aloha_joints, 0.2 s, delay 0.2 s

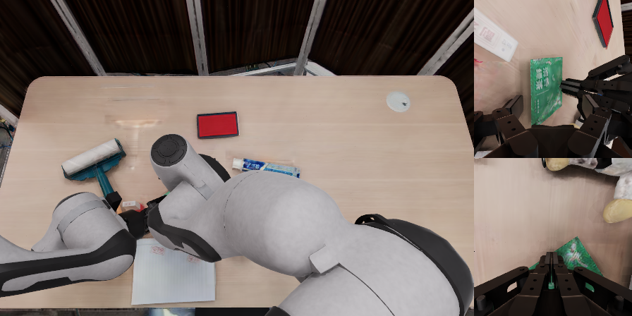R joints 22 35 14 -116 -16 149 88, 479 106 25, 1 0 -100, -100 -8 -1, 1. L joints 65 38 -59 -146 -122 164 54, 434 159 41, 48 -59 -65, 41 -50 76, 75. Camera 245 -23 901, 37 0 -93, 1 -100 0
[1.131, 0.664, -1.032, -2.546, -2.128, 2.859, 0.949, 0.88, 0.380, 0.607, 0.248, -2.027, -0.282, 2.608, 1.541, 0.02]

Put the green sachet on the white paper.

[1.143, 0.654, -1.043, -2.554, -2.140, 2.858, 0.950, 0.38, 0.379, 0.612, 0.250, -2.022, -0.280, 2.604, 1.539, 0.00]
